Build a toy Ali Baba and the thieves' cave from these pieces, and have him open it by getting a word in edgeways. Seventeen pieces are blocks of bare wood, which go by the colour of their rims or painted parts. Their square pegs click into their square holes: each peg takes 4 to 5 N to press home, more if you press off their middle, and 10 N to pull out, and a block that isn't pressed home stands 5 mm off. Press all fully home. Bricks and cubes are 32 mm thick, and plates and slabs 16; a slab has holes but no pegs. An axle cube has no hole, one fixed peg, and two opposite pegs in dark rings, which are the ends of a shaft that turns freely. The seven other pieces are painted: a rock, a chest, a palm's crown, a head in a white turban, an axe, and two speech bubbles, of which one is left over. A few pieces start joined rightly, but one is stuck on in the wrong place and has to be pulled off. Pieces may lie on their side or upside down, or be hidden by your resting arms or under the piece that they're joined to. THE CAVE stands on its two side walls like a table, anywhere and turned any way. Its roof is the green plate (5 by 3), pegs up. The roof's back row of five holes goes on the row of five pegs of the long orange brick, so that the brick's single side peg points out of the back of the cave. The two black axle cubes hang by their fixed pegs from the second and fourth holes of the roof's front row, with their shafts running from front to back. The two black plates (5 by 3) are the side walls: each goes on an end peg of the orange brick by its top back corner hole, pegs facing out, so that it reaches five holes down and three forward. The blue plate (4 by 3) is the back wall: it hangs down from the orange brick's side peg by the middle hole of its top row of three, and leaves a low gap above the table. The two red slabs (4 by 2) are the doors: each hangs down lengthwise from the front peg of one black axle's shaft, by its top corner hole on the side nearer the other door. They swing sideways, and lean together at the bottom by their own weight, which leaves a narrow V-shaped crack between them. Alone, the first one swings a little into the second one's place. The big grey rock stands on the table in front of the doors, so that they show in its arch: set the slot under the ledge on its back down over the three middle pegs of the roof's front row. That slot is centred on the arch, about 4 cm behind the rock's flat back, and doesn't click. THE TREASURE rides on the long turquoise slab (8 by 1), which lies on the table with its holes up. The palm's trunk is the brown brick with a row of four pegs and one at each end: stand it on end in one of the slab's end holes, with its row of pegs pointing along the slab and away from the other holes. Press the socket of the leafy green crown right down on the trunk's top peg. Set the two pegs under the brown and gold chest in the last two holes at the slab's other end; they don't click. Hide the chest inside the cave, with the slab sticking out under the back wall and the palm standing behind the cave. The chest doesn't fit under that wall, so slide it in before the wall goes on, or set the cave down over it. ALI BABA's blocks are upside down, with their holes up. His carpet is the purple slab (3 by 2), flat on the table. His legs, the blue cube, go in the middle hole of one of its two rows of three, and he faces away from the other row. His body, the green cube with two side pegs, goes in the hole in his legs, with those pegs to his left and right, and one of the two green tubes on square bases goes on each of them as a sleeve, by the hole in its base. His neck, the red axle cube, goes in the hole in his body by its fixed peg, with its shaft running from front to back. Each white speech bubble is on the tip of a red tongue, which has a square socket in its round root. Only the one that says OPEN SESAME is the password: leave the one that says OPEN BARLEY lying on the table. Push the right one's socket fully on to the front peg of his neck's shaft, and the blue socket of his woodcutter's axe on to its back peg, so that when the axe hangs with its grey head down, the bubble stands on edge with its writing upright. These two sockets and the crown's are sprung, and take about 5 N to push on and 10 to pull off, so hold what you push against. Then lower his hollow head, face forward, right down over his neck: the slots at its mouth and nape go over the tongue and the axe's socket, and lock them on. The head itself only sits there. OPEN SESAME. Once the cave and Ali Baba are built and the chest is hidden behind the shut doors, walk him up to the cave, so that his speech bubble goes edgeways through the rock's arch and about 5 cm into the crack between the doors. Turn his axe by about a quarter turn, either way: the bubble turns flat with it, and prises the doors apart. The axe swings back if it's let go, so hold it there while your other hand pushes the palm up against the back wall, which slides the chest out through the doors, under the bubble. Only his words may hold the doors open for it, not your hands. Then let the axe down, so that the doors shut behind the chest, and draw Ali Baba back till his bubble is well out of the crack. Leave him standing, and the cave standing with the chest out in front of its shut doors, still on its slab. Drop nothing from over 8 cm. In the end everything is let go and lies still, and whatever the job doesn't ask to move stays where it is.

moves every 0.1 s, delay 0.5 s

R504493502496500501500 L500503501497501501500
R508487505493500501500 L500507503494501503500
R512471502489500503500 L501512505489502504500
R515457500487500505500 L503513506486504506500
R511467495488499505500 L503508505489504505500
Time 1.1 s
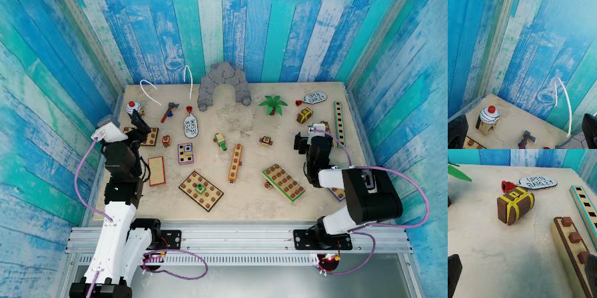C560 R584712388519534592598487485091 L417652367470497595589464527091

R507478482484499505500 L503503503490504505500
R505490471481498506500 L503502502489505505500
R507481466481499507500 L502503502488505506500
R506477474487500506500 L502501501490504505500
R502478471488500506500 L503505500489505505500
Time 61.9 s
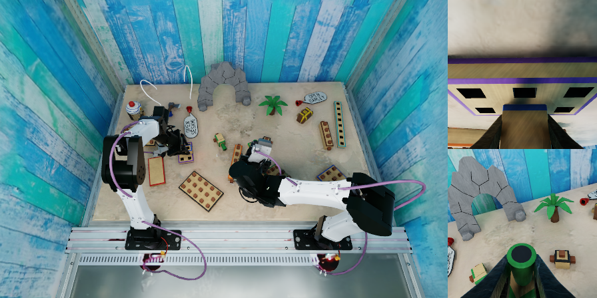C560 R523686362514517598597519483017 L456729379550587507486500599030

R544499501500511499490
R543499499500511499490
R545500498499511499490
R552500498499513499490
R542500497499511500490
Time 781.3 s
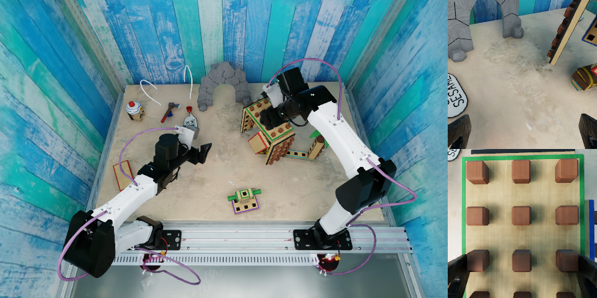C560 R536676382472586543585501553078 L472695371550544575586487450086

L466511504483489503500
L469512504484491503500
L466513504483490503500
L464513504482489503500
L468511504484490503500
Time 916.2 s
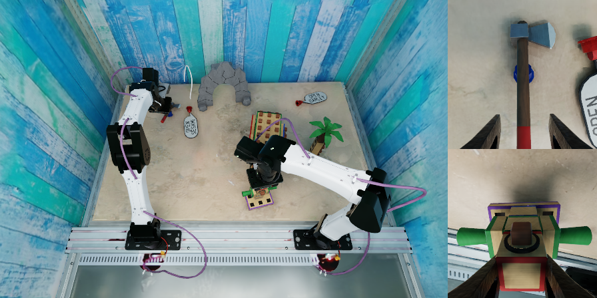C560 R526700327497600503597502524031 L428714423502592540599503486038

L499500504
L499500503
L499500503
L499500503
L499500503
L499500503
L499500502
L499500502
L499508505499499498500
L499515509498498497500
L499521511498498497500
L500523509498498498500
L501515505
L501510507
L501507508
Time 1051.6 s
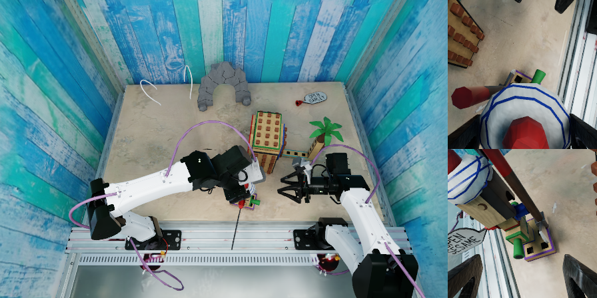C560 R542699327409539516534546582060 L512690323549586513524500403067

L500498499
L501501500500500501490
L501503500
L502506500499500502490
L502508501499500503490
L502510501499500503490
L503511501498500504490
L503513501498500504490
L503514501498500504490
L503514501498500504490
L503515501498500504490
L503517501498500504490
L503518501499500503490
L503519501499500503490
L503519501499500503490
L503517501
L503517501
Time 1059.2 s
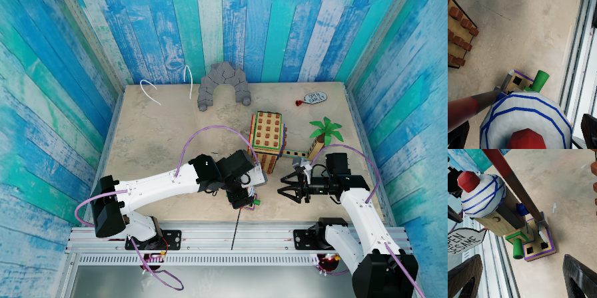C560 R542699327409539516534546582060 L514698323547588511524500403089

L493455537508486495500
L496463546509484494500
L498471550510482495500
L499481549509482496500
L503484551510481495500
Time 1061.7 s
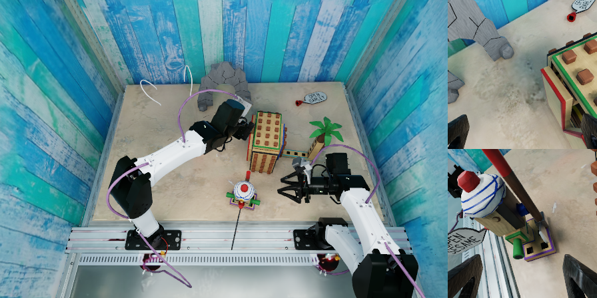C560 R542699327409539516534546582060 L508683391531556576586516453089

L476500535511483493500
L474501533511484493500
L471502534511484492500
L466510539511482492500
L469509532509484494500
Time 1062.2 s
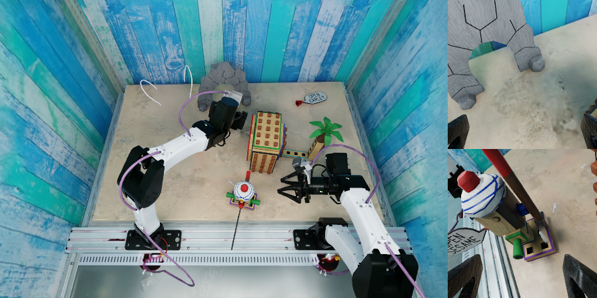C560 R542699327409539516534546582060 L501689405520548585594515470089

L469510529509484494500
L469509529510485493500
L469509529510485493500
L466515529509485494500
L468513525508486494500
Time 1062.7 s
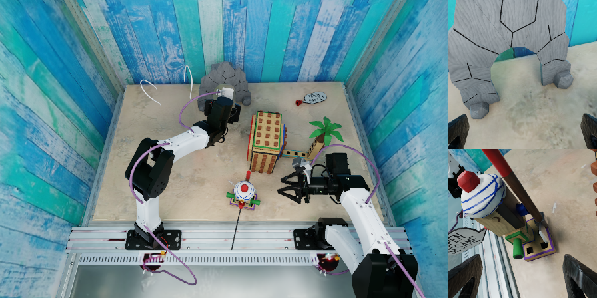C560 R542699327409539516534546582060 L492697417507539592599511487089

L472510522508487494500
L478503516507490495500
L480501515507491496500
L481500514506492496500
L480502514506492496500
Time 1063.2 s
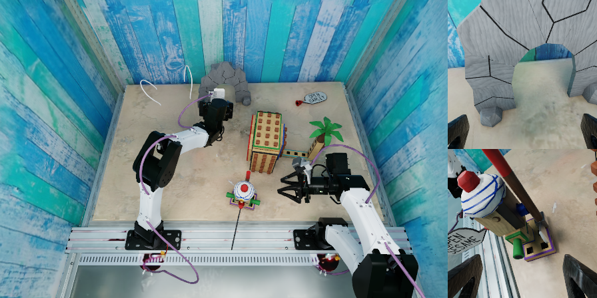C560 R542699327409539516534546582060 L485704426498533594600507500089

L480503514505492497500
L482501512505492497500
L484500512505492497500
L485499512505493497500
L484499513505493497500
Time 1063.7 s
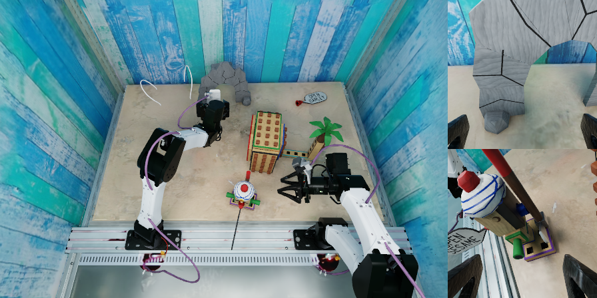C560 R542699327409539516534546582060 L482707429494530595600505505089

L484496513505493497500
L485493512505493497500
L487490510505494497500
L489488510505494497500
L489488510505494497500
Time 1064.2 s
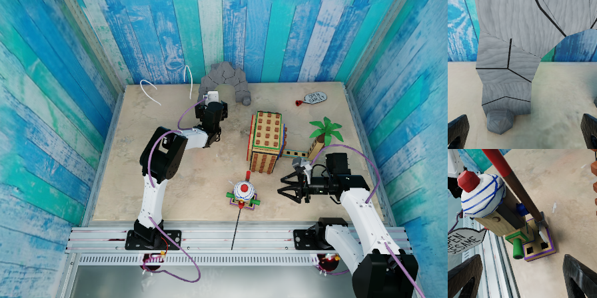C560 R542699327409539516534546582060 L479711431492529595600504508089

L489489510505494497500
L489489510505494497500
L489489510505495497500
L489489510505495497500
L489489510505495497500
L489489510504495497500
L489490510504495497500
L491490509504495498500
L493491507504496498500
L494492507504496498500
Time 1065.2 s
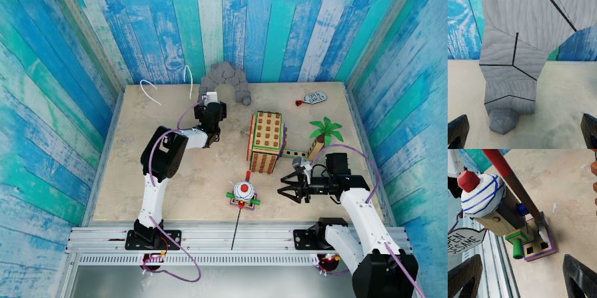C560 R542699327409539516534546582060 L478713431490529595600504509089

L495492506503496498500
L495492506503496498500
L495492506503497498500
L495493506503497499500
L495493506503497499500
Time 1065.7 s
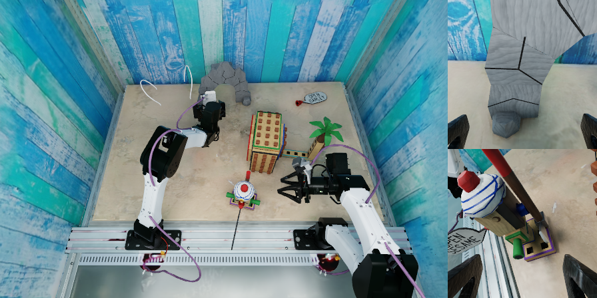C560 R542699327409539516534546582060 L477712432489528595599503511089

L495493506503497499500
L495493506503497499500
L495492506503497499500
L495493506503497499500
L496494504502498499500
L497496503
L497497503
L497497503
L495499511
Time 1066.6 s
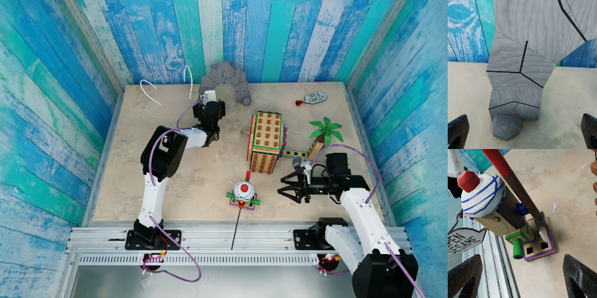C560 R542699327409539516534546582060 L476711433488527595599502512089

L494502519501497499500
L493504524
L493506524
L495506515
L496507513
L498509511497501501500
L500509509497502501500
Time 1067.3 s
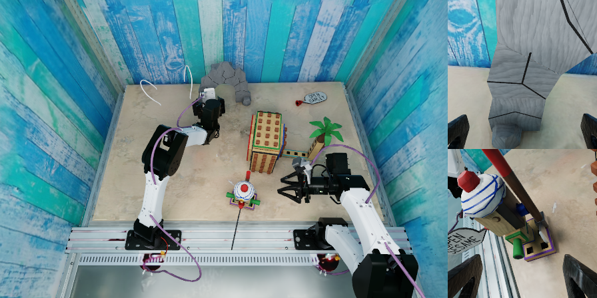C560 R542699327409539516534546582060 L476711437486525596599501514089

L499511508496502501500
L500511508496502502500
L501509508496502502500
L501509507496503502500
L501510507495503502500
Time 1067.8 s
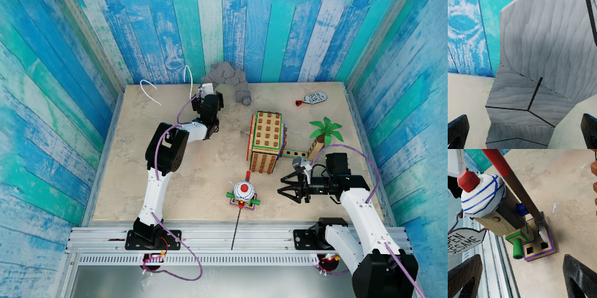C560 R542699327409539516534546582060 L473711443484522596599499517089

L500510508496503502500
L501511508495503502500
L502511505495503502500
L503509503495504502500
L503508501496504502500
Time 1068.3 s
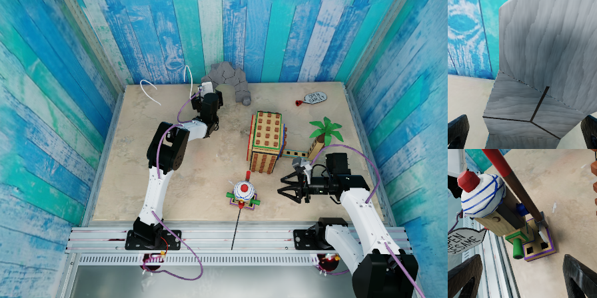C560 R542699327409539516534546582060 L472711446483522596598498518089

L503508501496504502500
L503508501496503502500
L503508501496503502500
L503508501496503502500
L503508501496503502500
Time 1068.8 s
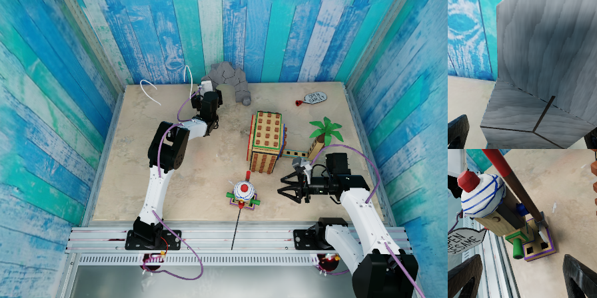C560 R542699327409539516534546582060 L472712448482522596598499519089

L503508501496503502500
L502508501496503501500
L502506500497503501500
L501503500
hold
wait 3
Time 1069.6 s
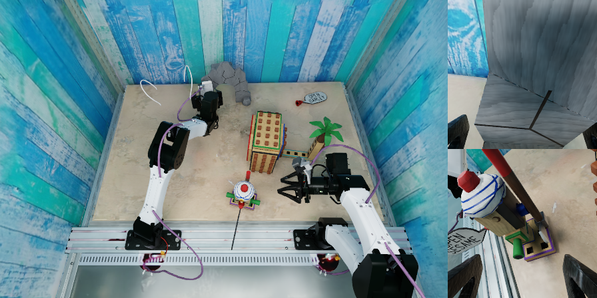C560 R542699327409539516534546582060 L473713448484524596599500517089

hold
hold
hold
hold
hold
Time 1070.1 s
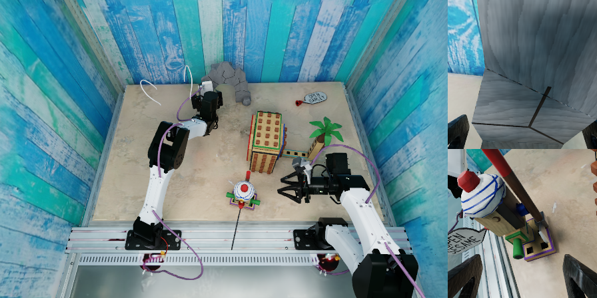C560 R542699327409539516534546582060 L473714448485525596599500516089

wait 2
L499500500500500500460
L500500500500500500460
L499500500500500500460
L499500500500499500460
L498500500500499500460
L498500500500499500460
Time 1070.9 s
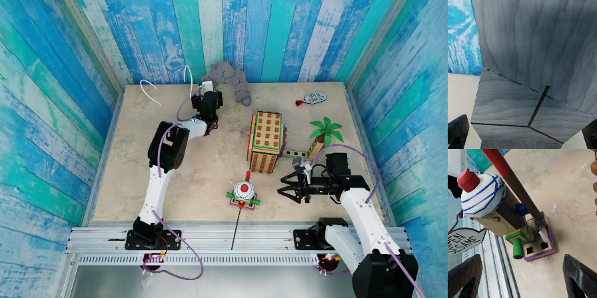C560 R542699327409539516534546582060 L473714448486526596599500515072

hold
hold
hold
hold
L499492500
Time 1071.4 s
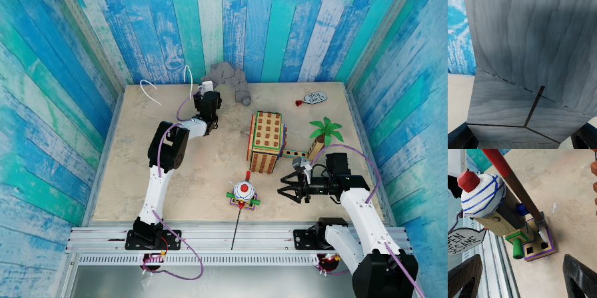C560 R542699327409539516534546582060 L473714448486526596599500515070

L499484499
L499475499
L499466499
L499460498
L499454498
L499452498
L499449499505500500490
L500451499506500499490
L500453500507500498490
L500453501507500498490
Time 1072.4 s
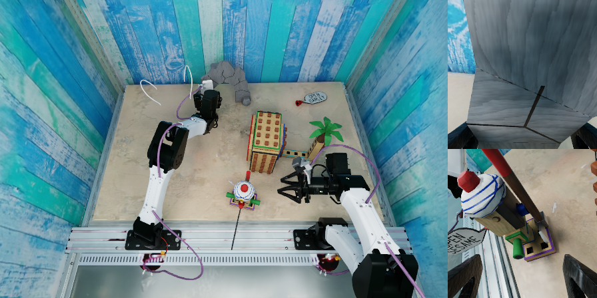C560 R542699327409539516534546582060 L473714449485529595599501515070

L501454501508500498490
L500454501508500498490
L500454500508500498490
L500454500508500498490
L500454500508500498490
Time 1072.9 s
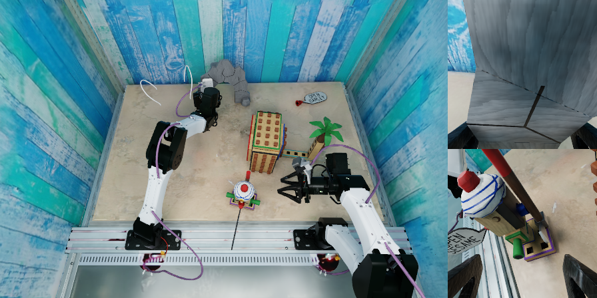C560 R542699327409539516534546582060 L473712448485532594599503515070

L500454500508500498490
L500454500508500498490
L501456501509500497490
L501460502509499496490
L502465504510499494490
L502469504509499494490
L502469504510499493490
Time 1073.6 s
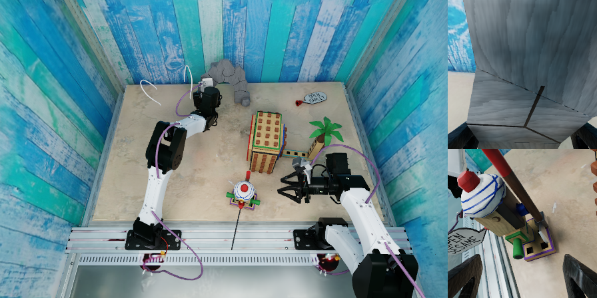C560 R542699327409539516534546582060 L473712448485533593599505514070

L502468505510499493490
L502468505511499492490
L502467505511499492490
L503467505511499492490
L503467505511499492490
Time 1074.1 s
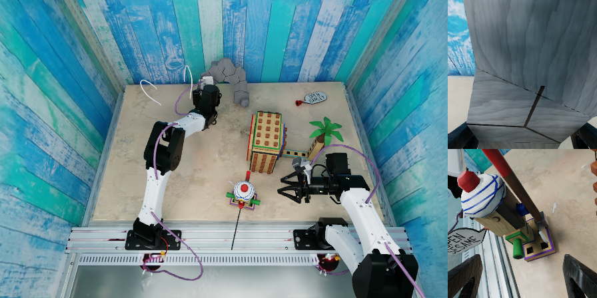C560 R542699327409539516534546582060 L472709447485534593599509513070

L502467505511499492490
L502467505511498492490
L503467505511499492490
L502467505511499492490
L502467505511498492490
L502467505511499492490
L502467505511499492490
L502467505511499492490
L503467505511499492490
L502467505511499492490
L502468505511499492490
L502470505510499493490
L503471505510499493490
L503472505510499493490
L502472505510499493490
L502472505510499493490
L502471505510499493490
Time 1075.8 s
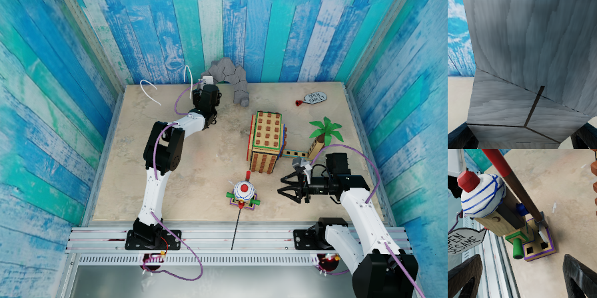C560 R542699327409539516534546582060 L472708447485534593599509513070

L502472505510499493490
L502472505510499493490
L502472505510499493490
L502472505510499493490
L502472505510499493490
L503472505510499493490
L502475505509499493490
L502481504507499494490
L502487504506499495490
L502490504505499496490
L502490503505499496490
L502491503505499497490
L502491503505499497490
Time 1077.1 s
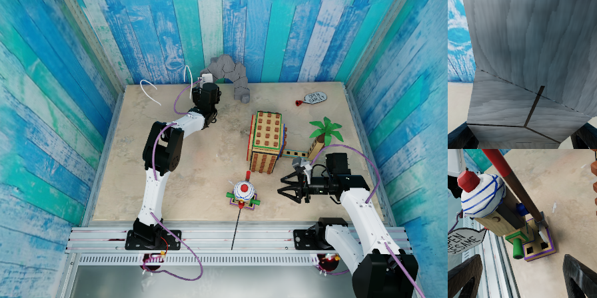C560 R542699327409539516534546582060 L472704447485530594599505514070

L502491503504499497490
L502492503504499497490
L502492503504499497490
L502492503504499497490
L502492503504499497490
L501492503504499497490
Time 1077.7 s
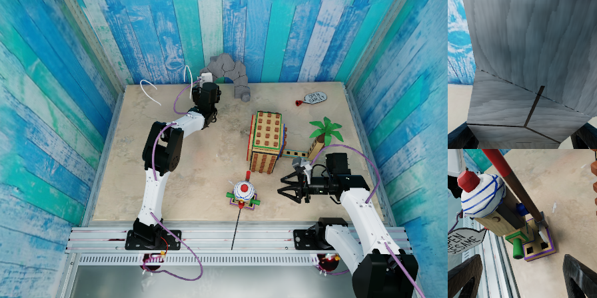C560 R542699327409539516534546582060 L472703448485529595599504514070

L502493503504499497490
L501495502503499498490
L501497501
hold
hold
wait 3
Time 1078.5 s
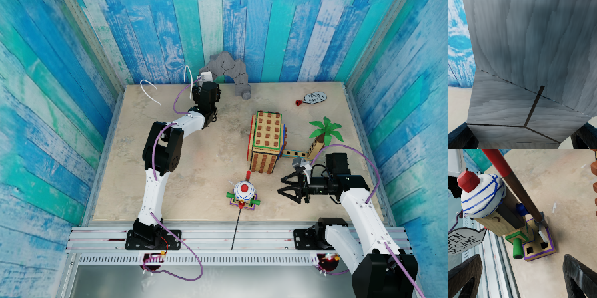C560 R542699327409539516534546582060 L473702448486527595599502514070

hold
hold
L499502500
L500503500
L500503500
L500503500
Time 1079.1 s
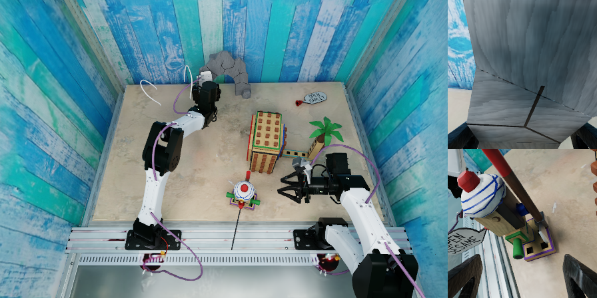C560 R542699327409539516534546582060 L473701448485526595599501515070

R501492506501501499500 L499494508500504500490
R502483512501503499500 L498486515500507500490
R506469523503505498500 L499477521499514501490
R508461530503507496500 L497478524497519504490
R511462533502509495500 L499494518493521507490
R512466531501510495500 L504508512489522510490
R513470530500510495500 L511518506487523511490
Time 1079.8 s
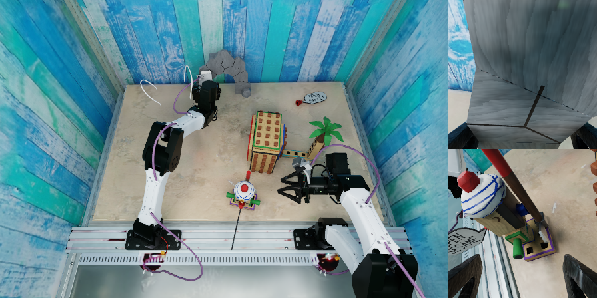C560 R542698327409539516534546582060 L472698449485524596599500515070

R510481521499508496500 L515524502487520510490
R511481523500508496500 L517524499488520509490
R513479525500510496500 L514523498488521509490
R514476529501510496500 L511521498489520509490
R516476533503511495500 L508519496489522509490
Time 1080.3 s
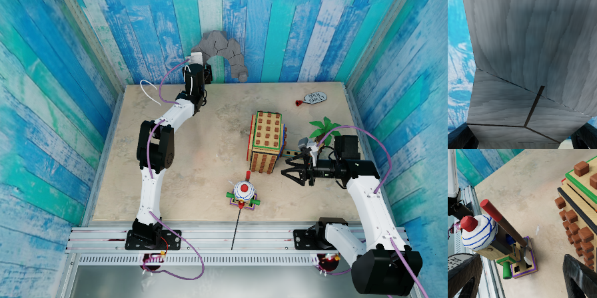C560 R545682340413541526543540581060 L467681459499518598600499501070

R517478535503512495500 L509518493488525509490
R518481535503512495500 L512521488487528510490
R518482535504511495500 L515521483487529509490
R517485531504510496500 L519525477486530508490
R515488527505508496500 L521526472486531508490
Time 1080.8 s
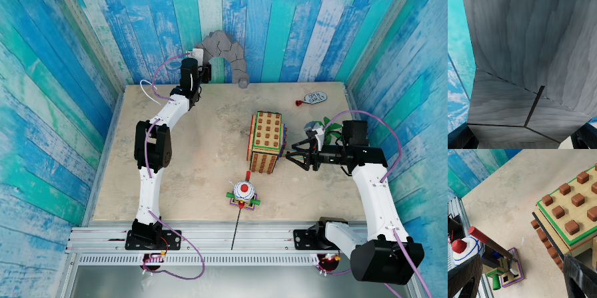C560 R548675348416543534551537578060 L470680459513523596599504486070

R511491519505506497500 L522523468486532506490
R508492514505504497500 L521519464487532505490
R506493511504503497500 L521516460488532503490
R505493510504503497500 L521515456488532502490
R505494510504503498500 L522513452488532501490
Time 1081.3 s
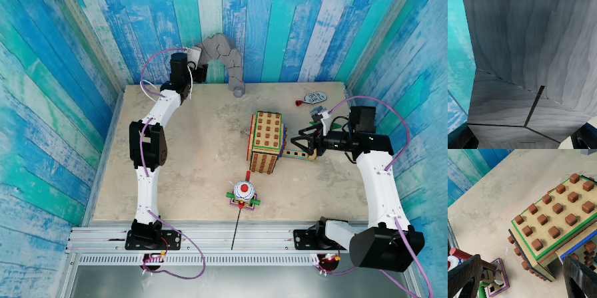C560 R553669358422546543560535572060 L470681458533532589592509463070

R504494508504503498500 L523512448488533499490
R504494508504503498500 L523511445488533497490
R504494508504502498500 L523511442487533496490
R504494508505502498500 L524512440486533494490
R504494508505502498500 L524515437485533493490
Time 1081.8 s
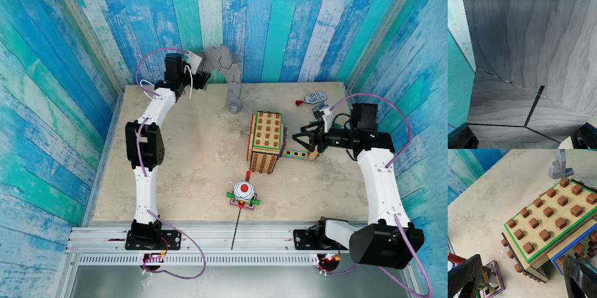C560 R554669360424546545562534571060 L474685450553541574579509439070

R504494508505502498500 L525515435485533492490
R504494508505502498500 L526515433484533490490
R504494508505502498500 L526514432484533489490
R503495507504502498500 L528515430483533487490
R503496505503502498500 L530517430483533486490
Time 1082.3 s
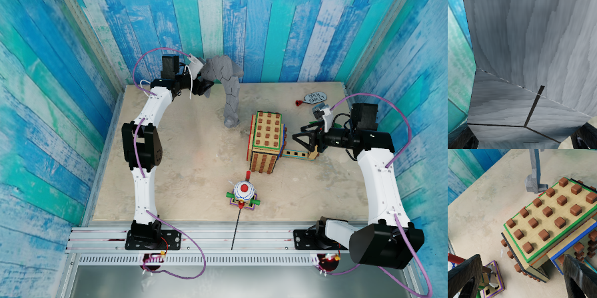C560 R554669360424547545562535570060 L479685439571544555559505419070

R502496503 L532519430483533485490
R501496502 L540525431483533485490
R501496501 L534527440482527488490
R500496501 L536534442481526488490
R500496501 L525537451479521491490
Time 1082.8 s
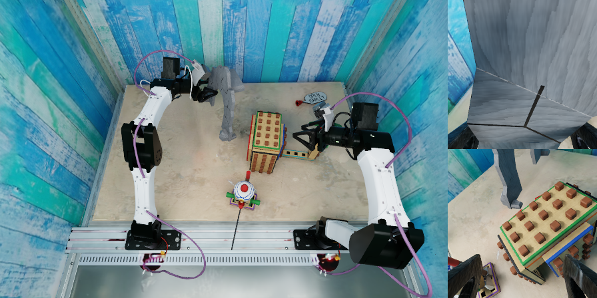C560 R555668362425546547564532570060 L486685427586540531533502406070

R500496501 L528544455480521492490
R500496501 L534550458482522492490
R500496501 L535554461481521493490
R500497501 L537556465483520494490
R500497501 L533551469485518495490
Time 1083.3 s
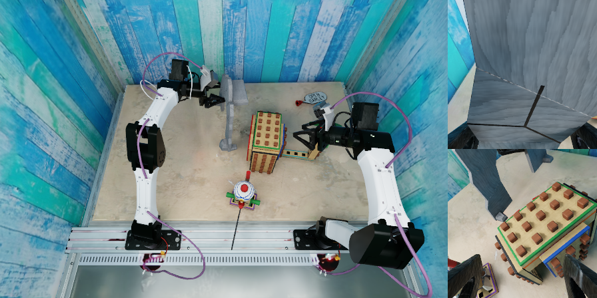C560 R555668362425546548564531570060 L496683417594532514512506401070

R500496500 L527542472487516495490
R500497500 L523537474487514495490
R500497500 L519537474486513496490
R500497500 L516538474485512496490
R500497500 L514539475484512497490
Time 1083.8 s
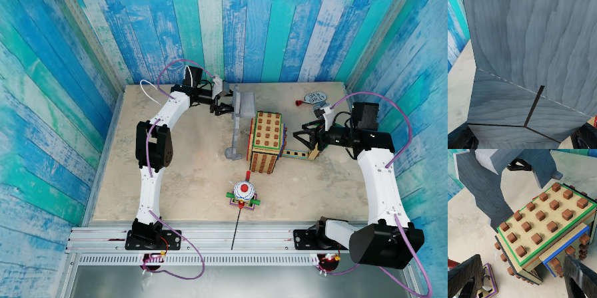C560 R555668362426546548564531570060 L508691412595531501499508400070

R500497500 L511539474483511498490
R500497500 L509542474482511498490
R500497500 L508544472481511499490
R500497500 L507546472480510499490
L506548471480510499490
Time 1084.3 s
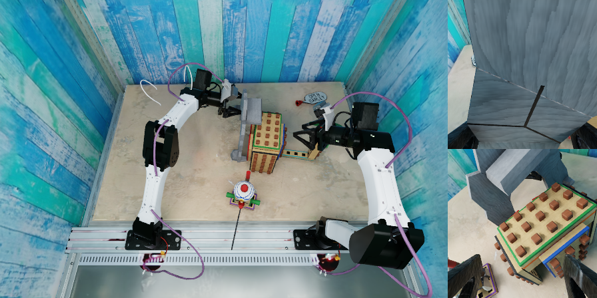C560 R555668362426546548564531570060 L515694412596529498493516402070

L505546471479510499490
L505547470478510500490
L505547469477510500490
L505547469477510500490
L504548469476510500490
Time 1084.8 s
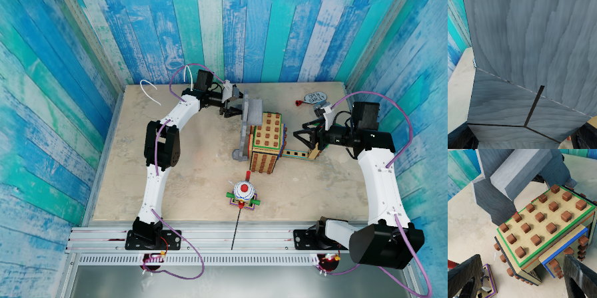C560 R555667363426546548565530570060 L516695413596528498493519402070

L504548468476510501490
L504548468476510501490
L504548468476510501490
L504548468476510501490
L504548468476510501490
